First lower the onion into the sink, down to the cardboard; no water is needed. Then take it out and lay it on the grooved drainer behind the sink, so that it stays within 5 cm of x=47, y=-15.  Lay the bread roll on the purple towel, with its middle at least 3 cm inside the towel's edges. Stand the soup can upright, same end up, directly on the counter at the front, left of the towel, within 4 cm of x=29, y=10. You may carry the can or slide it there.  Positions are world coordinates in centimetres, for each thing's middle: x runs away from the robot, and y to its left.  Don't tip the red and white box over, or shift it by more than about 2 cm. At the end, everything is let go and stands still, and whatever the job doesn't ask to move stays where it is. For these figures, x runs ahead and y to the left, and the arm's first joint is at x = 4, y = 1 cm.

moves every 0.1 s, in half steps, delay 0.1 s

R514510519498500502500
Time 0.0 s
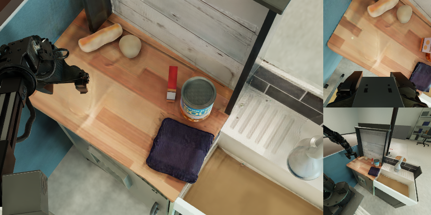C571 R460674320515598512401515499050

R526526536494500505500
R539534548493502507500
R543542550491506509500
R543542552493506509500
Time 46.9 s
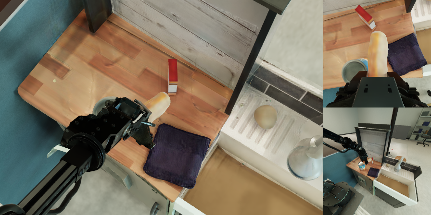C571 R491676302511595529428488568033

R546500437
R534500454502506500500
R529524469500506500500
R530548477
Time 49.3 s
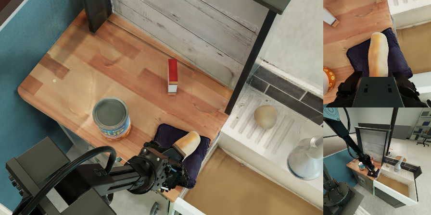C571 R505700293514594532429486569048

hold
hold
hold
R498472496
R495442494
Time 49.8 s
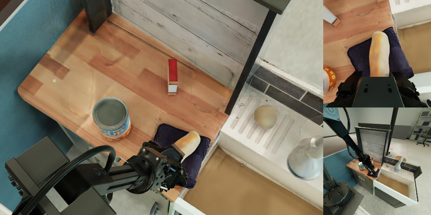C571 R504700292513594531429487569048

R492408497
R490390497
R490402497504498496500
R494422499504498496500
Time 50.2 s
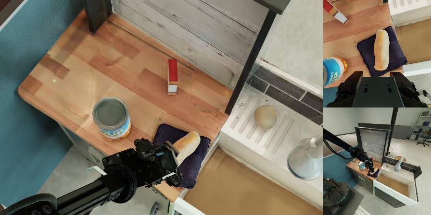C571 R501685289511595528430487570048

R498456502
R502478504
R502492502
R502494502
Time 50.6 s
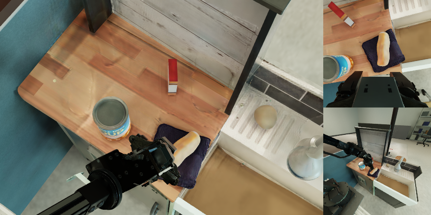C571 R500678289512595530429487569048

R502494502
R502494502
R500496500
hold
hold
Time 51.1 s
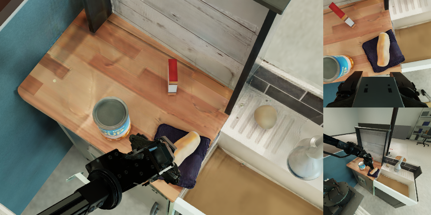C571 R500678289512595530429487569048

hold
hold
hold
hold
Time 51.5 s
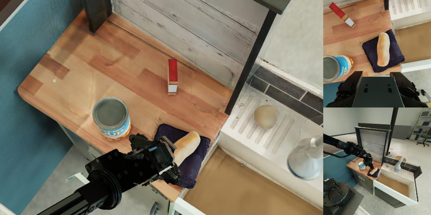C571 R500678289512595530429488569048

hold
hold
hold
hold
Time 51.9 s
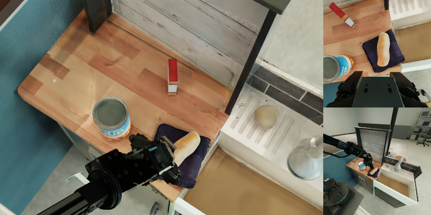C571 R500678289512595530429488569048

hold
hold
hold
hold
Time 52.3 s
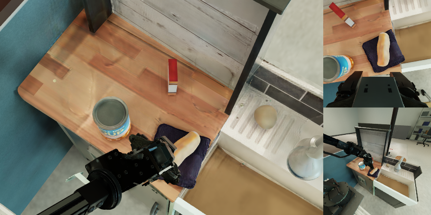C571 R500678289512595530429488569048

done
